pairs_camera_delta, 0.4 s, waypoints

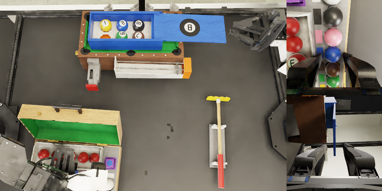R 253 -180 726, -100 -2 -5, 6 -33 -94, 29. L -189 225 693, 5 33 94, -7 94 -33, 38. Camera 782, -1 -33 -95

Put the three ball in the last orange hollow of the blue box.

R: position x=+0 y=+0 z=+0 rotation rx=+0.1 ry=+0.0 rz=-0.1 grip=-1 | L: position x=-1 y=-15 z=-28 rotation rx=+0.6 ry=+0.4 rz=-0.2 grip=+1
